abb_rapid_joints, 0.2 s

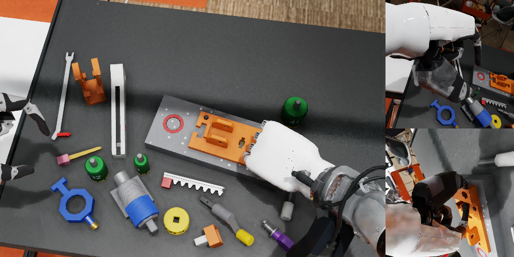R joints -68 -53 97 27 -49 -8 -22, 369 -121 42, 39 -8 -92, 30 95 5, 28, tips 11 81 183, 0 125 182, -11 82 116, -28 85 117, -46 87 119. L joints -11 50 28 8 -9 -20 -68, 279 189 216, -2 -76 -65, -95 22 -23, 41, tips 6 -72 186, -4 -132 182, -16 -84 118, -33 -83 117, -51 -87 118. Camera 93 -33 765, 40 6 -91, 14 -99 0
T_ROB_R: MoveAbsJ [-67.7,-52.5,97.2,26.6,-49.2,-7.9,-22.1], vmax, fine, tool0;
T_ROB_R: g_MoveTo 27.6;
T_ROB_R: Set_thumb [10.7,81.4,183.3];
T_ROB_R: Set_index [-0.3,124.9,182.2];
T_ROB_R: Set_middle [-10.7,82.2,116.2];
T_ROB_R: Set_ring [-28.0,84.6,116.9];
T_ROB_R: Set_little [-46.0,86.9,118.8];
T_ROB_L: MoveAbsJ [-10.9,50.2,27.5,8.2,-9.0,-19.9,-67.9], vmax, fine, tool0;
T_ROB_L: g_MoveTo 40.6;
T_ROB_L: Set_thumb [6.2,-72.3,186.0];
T_ROB_L: Set_index [-4.0,-131.6,181.6];
T_ROB_L: Set_middle [-15.6,-83.6,117.9];
T_ROB_L: Set_ring [-33.0,-83.1,116.6];
T_ROB_L: Set_little [-50.8,-86.7,117.7];

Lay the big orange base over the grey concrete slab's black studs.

T_ROB_R: g_MoveTo 27.4;
T_ROB_R: Set_thumb [10.7,81.1,183.3];
T_ROB_R: Set_index [-0.3,124.7,182.2];
T_ROB_L: g_MoveTo 38.9;
T_ROB_L: Set_thumb [6.2,-71.7,186.1];
T_ROB_L: Set_index [-4.0,-131.8,181.7];
